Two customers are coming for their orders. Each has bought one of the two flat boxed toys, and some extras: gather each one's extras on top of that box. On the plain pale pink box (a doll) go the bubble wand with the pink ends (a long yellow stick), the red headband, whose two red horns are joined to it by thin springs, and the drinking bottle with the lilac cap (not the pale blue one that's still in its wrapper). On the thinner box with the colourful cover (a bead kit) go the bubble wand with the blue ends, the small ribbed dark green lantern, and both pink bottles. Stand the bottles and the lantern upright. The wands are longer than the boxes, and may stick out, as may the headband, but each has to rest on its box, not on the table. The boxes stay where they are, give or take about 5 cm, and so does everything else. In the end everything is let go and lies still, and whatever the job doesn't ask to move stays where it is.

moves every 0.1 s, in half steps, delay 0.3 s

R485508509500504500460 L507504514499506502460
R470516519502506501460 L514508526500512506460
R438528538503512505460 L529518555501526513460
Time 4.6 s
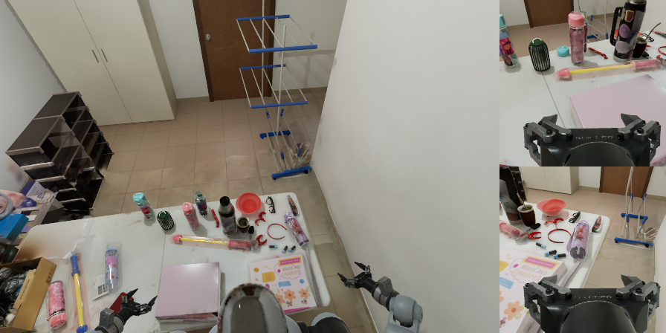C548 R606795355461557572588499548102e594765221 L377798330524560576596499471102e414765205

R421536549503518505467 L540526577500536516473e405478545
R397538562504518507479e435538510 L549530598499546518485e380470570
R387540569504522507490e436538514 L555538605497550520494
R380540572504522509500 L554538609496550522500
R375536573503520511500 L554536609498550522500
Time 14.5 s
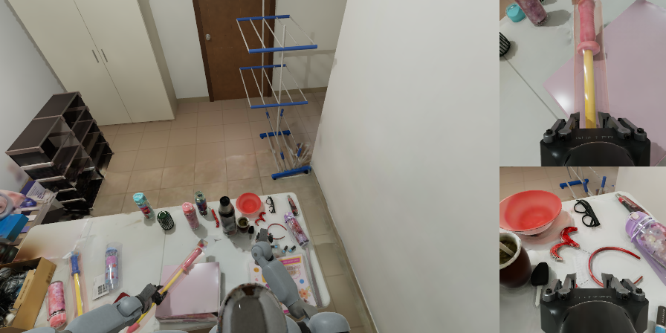C548 R517834420512571569598502482041e556792292 L387823339511585551578525442032e362679256

R505530526e523486537 L471452476507494496500
R509522521e532484537 L452442471512488493500
R512512518503500497460 L412458475517476492500
R507512512502500499460 L389478481519468491500
R502508507500500500472e524486525 L369502480514464495511
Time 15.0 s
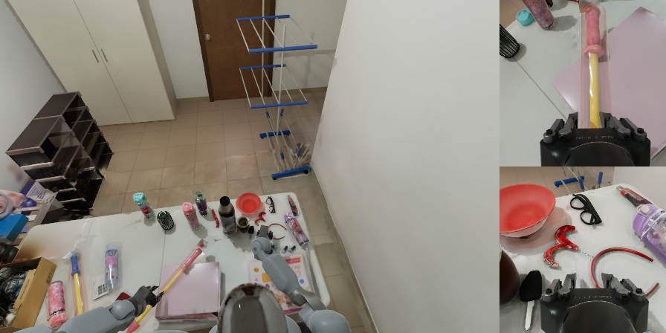C548 R519843429514572568598502478041e560788303 L382815336511583555580525446035e365671255

R503502505500500500492e532484529 L366516483507464498511
R505500503 L372530483503464497508
R504500499 L372532483502464499500
R505486497e523490514 L374532483502464499500
R506472493e533486517 L376530486502466499500e483540510
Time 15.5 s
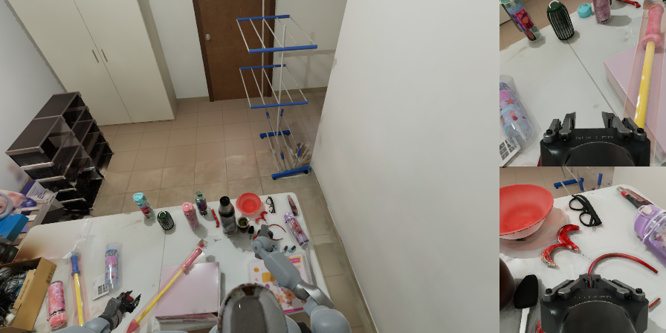C548 R520845432514571569598501478005e565786309 L353813332498575566594524475044e366669253

R504450486502496499497 L373526487502468499500e484540512
R500440475 L370522491504468499500
R501452471501496502497 L368516490504466501500
R502466476501494502497e544490499 L369514486502464501500
R504482485e538484512 L369512480499460502500
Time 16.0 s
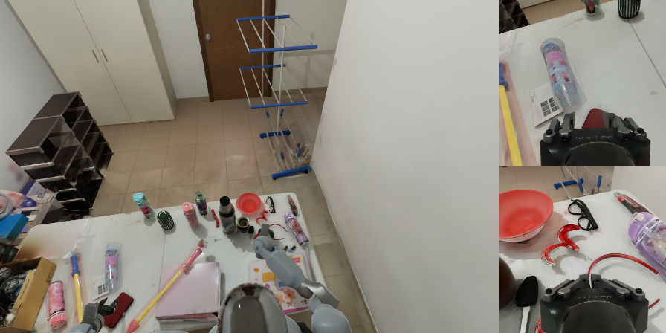C548 R521839429514571569598500479005e571784311 L322820328479574564597522507046e362679254

R502488499 L371510480497458503500
R499494502 L387514489496464501500
L400518496496470501500
Re512488516 L426518505498480501500
Re514486518 L449518511499490502500
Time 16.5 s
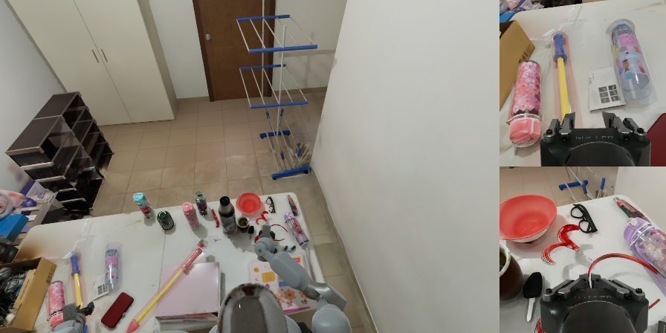C548 R521833425512571569598501482005e577782310 L290825323458574552589523540046e359689254

R501496502 L475512508
L493504504
hold
hold
hold
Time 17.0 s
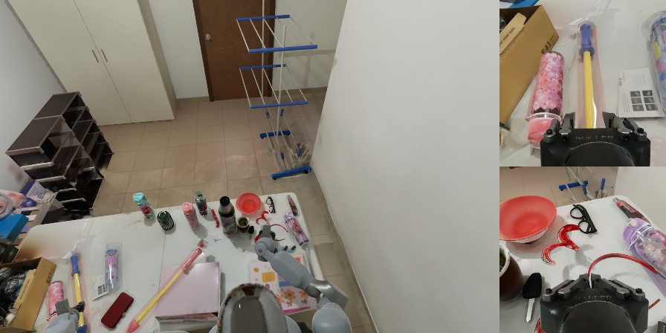C548 R521833425512571570598501482005e579781312 L276829323451575545583524550046e358700255

hold
R502484486
R503470472500496500497
R502452445499488502497
R507440425499486502497
R502430405501480502497
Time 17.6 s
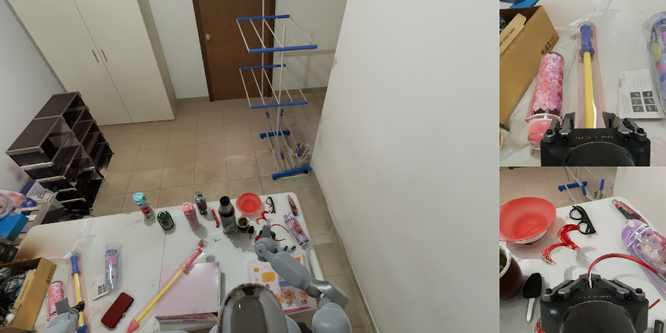C548 R521831423512571570598501483005e581780311 L276829324451575545583524550046e358700255

R498426392503474503497
R492434382503464503497e610452452
R482440379503456503497e618430459
R461470397503444503497
R439498411501434504497
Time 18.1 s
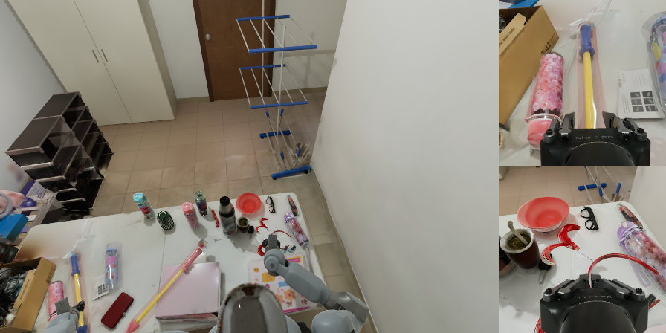C548 R522816401498571571600503501005e598777301 L276829324451575545583524550046e358700255

R428528427502434501497
R414540440504436501497e532448527
R405534436502446501497e506474541
R408520432502456499497
R389504427500450500497
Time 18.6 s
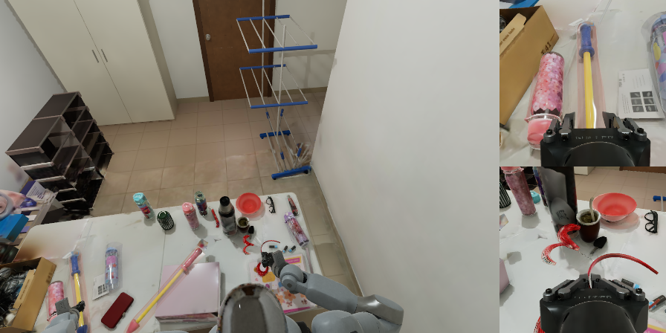C548 R505812378457567561585506553005e619760296 L276829324451575545583524550046e358700255

R383500434501446498497
R383496450503442497497
R381500450503438495497e434486611
R383502459503438495497e419472628
R380508460504434493497
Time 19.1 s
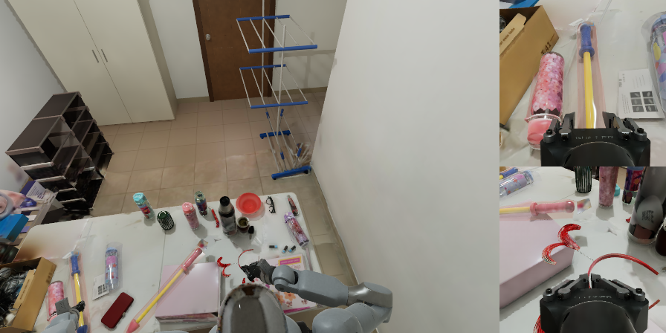C548 R478815360434567534550505587005e613758309 L276829324451575545583524550046e358700255

R384514467504436493497
R389520473503440495497
R416528482503454495497
R438534492503466495497e405466556
R462534494501478496497e433474536
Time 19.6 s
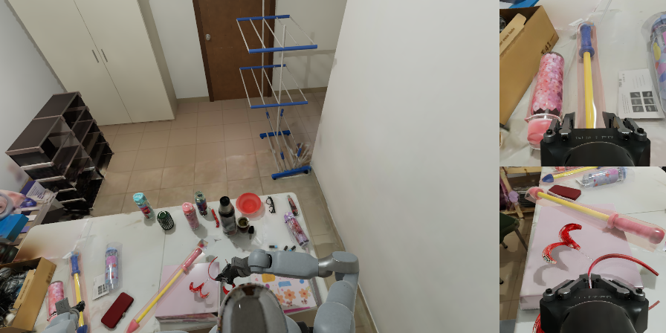C548 R447816346428569493492502600004e591753337 L276829324451575545583524550046e358700255

R477532502503488497497
R491528502501494498497
R496520499
R499512502
R499506498
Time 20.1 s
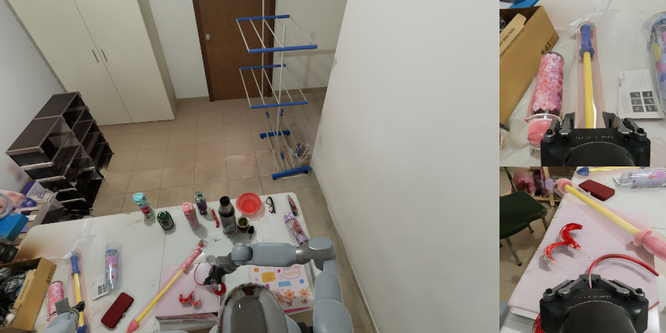C548 R434823343433571477468501595004e572747348 L276829324451575545583524550046e358700255

R499504498
R501504498
hold
hold
hold
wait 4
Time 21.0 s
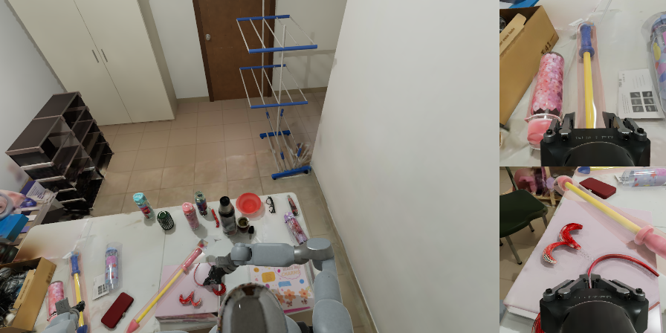C548 R434824343433571477468501595004e570747349 L276829324451575545583524550046e358700255

hold
R500498500500500500525 L491516510
R500498500500500500525 L482532520
R500498500500500500519 L471548530
R500498500500500500505 L460550533502498501500
R514484504e515480506 L460538527
R528470510499502502500e533474507 L462524517
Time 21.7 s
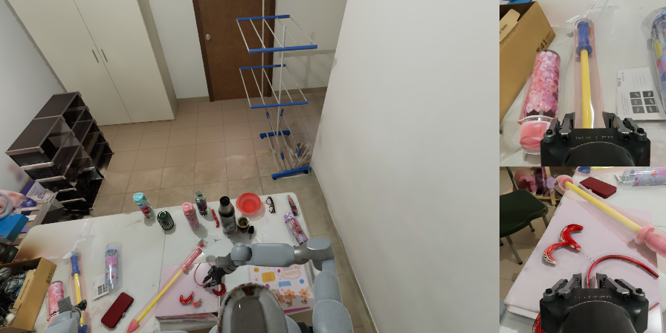C548 R434825343434571477468501595025e571747348 L275835327452575545584524550046e358707256

R554448531493516513500 L469512508501496504460
R572432540484526521500 L480510505501498502460
R597446557479540524540 L489504503500500500466
R607460563479548524540 L494498500500498500483
R621494567485544510540 L498500499499498502482
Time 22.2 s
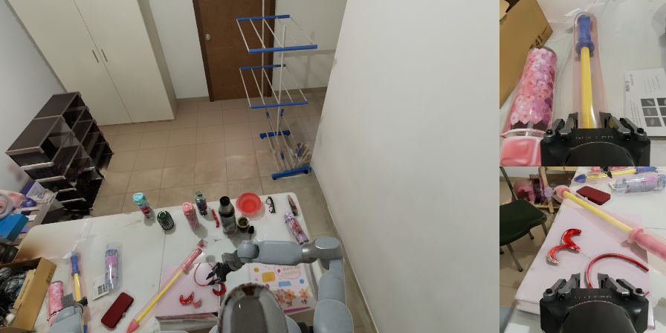C548 R441817346428566478474504596027e581745346 L268844333451575545583524551026e359723260

R620508569492538500526e592500419 L500500500500500500482
R617516572498534491515e575496429 L502486501
R618524570499530487506 L502472501
R616526570502530486500 L508452500501506502490
R621530573503532482500 L516440500501512502490
